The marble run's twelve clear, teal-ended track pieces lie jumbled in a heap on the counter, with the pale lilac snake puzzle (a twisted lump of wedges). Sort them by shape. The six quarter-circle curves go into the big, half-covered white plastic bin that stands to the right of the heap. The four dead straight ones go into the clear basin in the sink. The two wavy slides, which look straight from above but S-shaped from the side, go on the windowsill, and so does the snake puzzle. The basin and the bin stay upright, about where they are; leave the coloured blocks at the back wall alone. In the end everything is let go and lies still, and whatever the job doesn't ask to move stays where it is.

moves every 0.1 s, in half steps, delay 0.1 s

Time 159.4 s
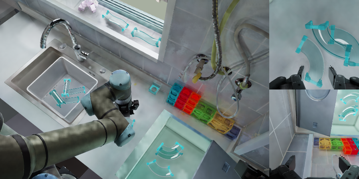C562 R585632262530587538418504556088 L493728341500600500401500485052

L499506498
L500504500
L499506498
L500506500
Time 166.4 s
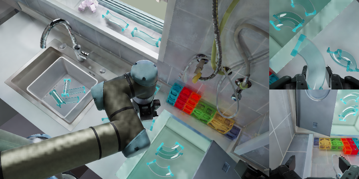C562 R585632262530587538418504556088 L516691323501600500401501485039

L606512412
L610524408
L603542412
L590552421500502500490
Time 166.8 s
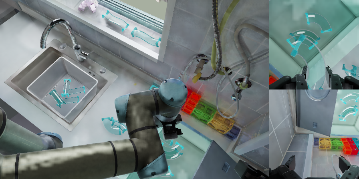C562 R585632262530587538418504556088 L536694306500600500401500485039

L568576436
L554590443
L538608456
L530614462
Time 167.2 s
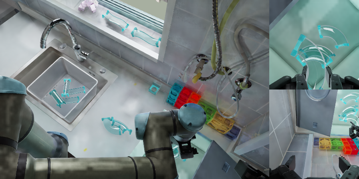C562 R585632262530587538418504556088 L547709296501600499401501486039

L516596478
L505572488
L499536498
L499518498
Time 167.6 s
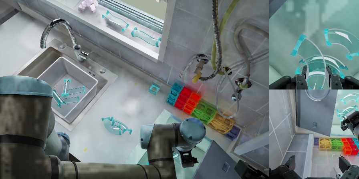C562 R585632262530587538418504556088 L549723293501600499401501486039

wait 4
L499504498
L497506499
L498506501
L498506501
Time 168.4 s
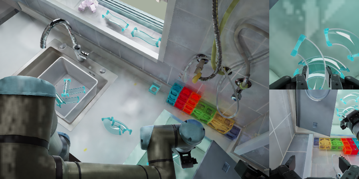C562 R585632262530587538418504556088 L549724293500600500401500486039

L500506500
L500506500
L500508500
L500508500
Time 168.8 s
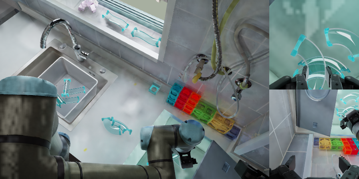C562 R585632262530587538418504556088 L549725293500600500401500486039

L498508501
L498506501
L498506501
L500506500
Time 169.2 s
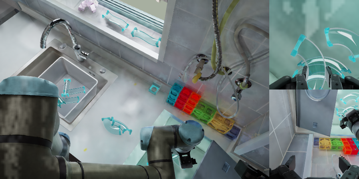C562 R585632262530587538418504556088 L549726293500600500401500486039

L500508500
L498508501
L498508501
L498506501
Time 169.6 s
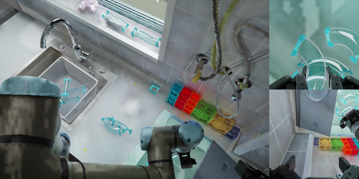C562 R585632262530587538418504556088 L549727293500600500401500486039

L500506500
L498506501
L498508501
L498508501
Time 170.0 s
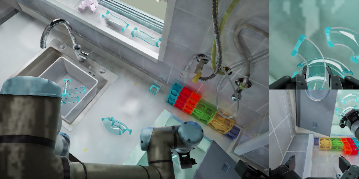C562 R585632262530587538418504556088 L549728293501600500401501486039

L500500500
L500500500
L500498500
hold
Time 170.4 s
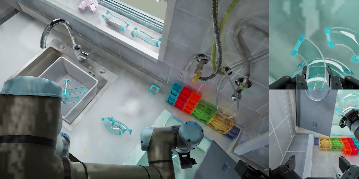C562 R585632262530587538418504556088 L549728293500600500401500486039

L500498500500500500515
L500498500500500500515
L500498500500500500515
L500496500500500500513
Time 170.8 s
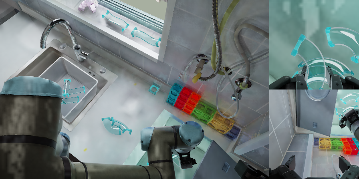C562 R585632262530587538418504556088 L549728293500600500401500486053

hold
hold
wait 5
L500486500
L500470500
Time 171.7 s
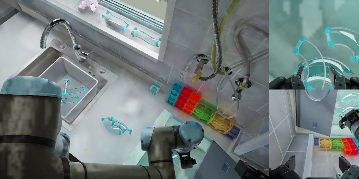C562 R585632262530587538418504556088 L549727293500600500401500486053

L495438503
L488418504
L463392515493500504500
L439382522487498509500
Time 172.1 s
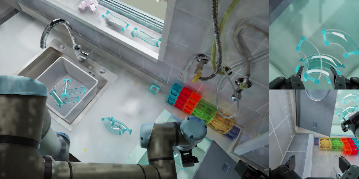C562 R585632262530587538418504556088 L547713294499600499401499486053

L422390531483498511516
L419406535483498511516
L408434549481498512516
L400448560482498514505
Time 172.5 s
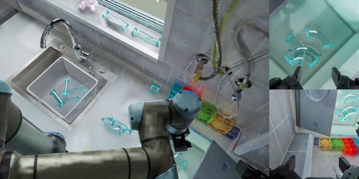C562 R585632262530587538418504556088 L532695300492599488402490485070

L391478571480498514500
L386492576480498514500
L395522571480498513500
L407540565481498512500
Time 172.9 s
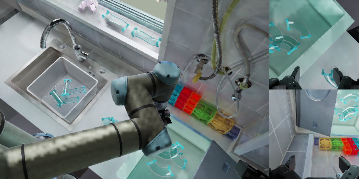C562 R585632262530587538418504556088 L512692314484596475403480486069

L432570548483498511500
L447588536486498512500
L465606520489498510500
L471612517488498508500
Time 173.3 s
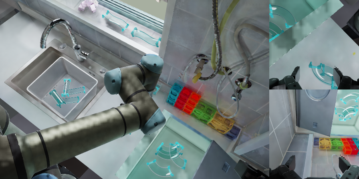C562 R585632262530587538418504556088 L501707321478592467405472487069

L478590505493500504500
L483564497
L492528493
L496514497
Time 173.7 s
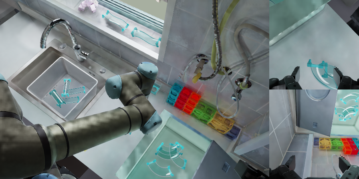C562 R585632262530587538418504556088 L498719321477590464405471488069

hold
hold
hold
hold
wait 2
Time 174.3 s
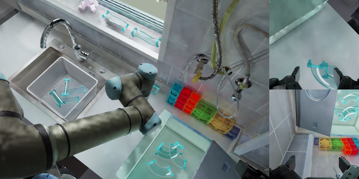C562 R585632262530587538418504556088 L498720321476590464405470488069

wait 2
L500502500
L499504498
L499504498
L499504498
L499504498
L499506498
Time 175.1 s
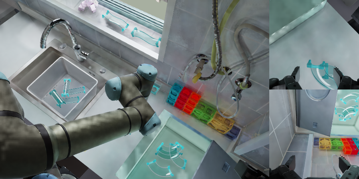C562 R585632262530587538418504556088 L498721321476590464405470488069

L499506498
L501504497
L501504497
L500504496
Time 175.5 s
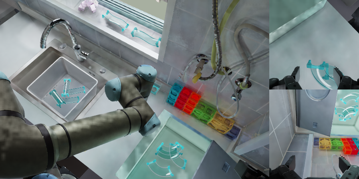C562 R585632262530587538418504556088 L498721321476590464405470488069

L498504496499498503500
L498504496
L501504497
L501504497
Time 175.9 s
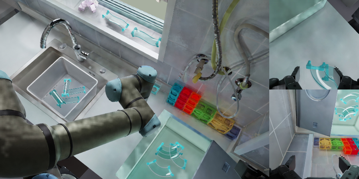C562 R585632262530587538418504556088 L497722320476590463406469487069

hold
L499502498
L501502497
L501504497
L501506497
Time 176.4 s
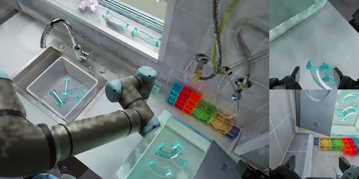C562 R585632262530587538418504556088 L497723320476590463406469487069

L499506498
L498504496
L498504496
hold
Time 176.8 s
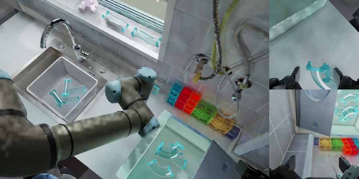C562 R585632262530587538418504556088 L497724320475590463406469487069

L502502499
L501504497
L501504497
L498504496
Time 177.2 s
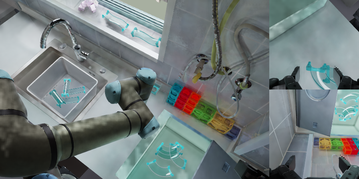C562 R585632262530587538418504556088 L497725319476590463406469487069

L499504498
L498506496
L501506497
L501504497
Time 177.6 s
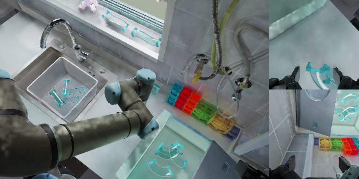C562 R585632262530587538418504556088 L496726319476590463406469487069

L501502497
L499502498
L499504498
L501504497
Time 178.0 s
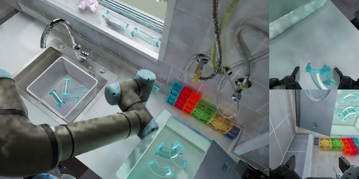C562 R585632262530587538418504556088 L496726319476590463406469487069

L498506496
L500504496
L499504498
hold
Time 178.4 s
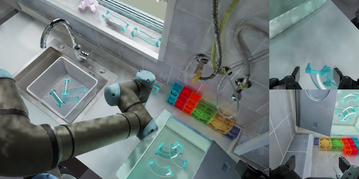C562 R585632262530587538418504556088 L496727318476590463406469487069

L499504498
L499504498
L498506496
L501504497
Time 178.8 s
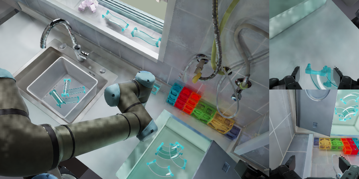C562 R585632262530587538418504556088 L496728318476590463406469487069

L500504496
L501504497
L499504498
L499504498
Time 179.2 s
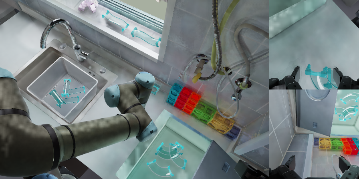C562 R585632262530587538418504556088 L496729318476590463406469487069

L499504498
L499504498
L501504497
L498504496
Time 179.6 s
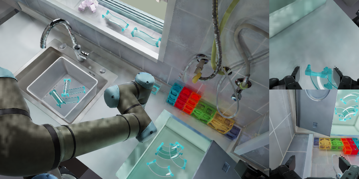C562 R585632262530587538418504556088 L495730317476590463406469487069

L500506496
L499504498
hold
hold
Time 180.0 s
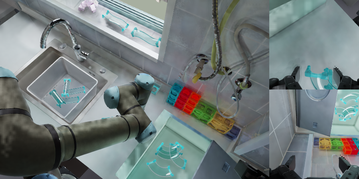C562 R585632262530587538418504556088 L495730317476590463406469487069

hold
hold
L500498500500500500460
L500498500500500500460
L500498500500500500460
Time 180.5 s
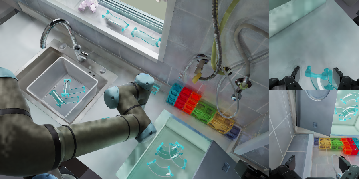C562 R585632262530587538418504556088 L495730317475590463406469487056

L502498499501500497460
L502498499501500497460
L500498500500500500460
L501498502500500500460
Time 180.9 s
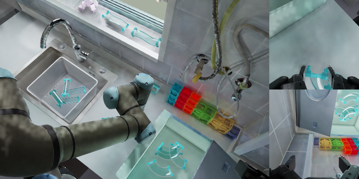C562 R585632262530587538418504556088 L495730317476590464406470487047

hold
L502486504
L503472505
L504444507
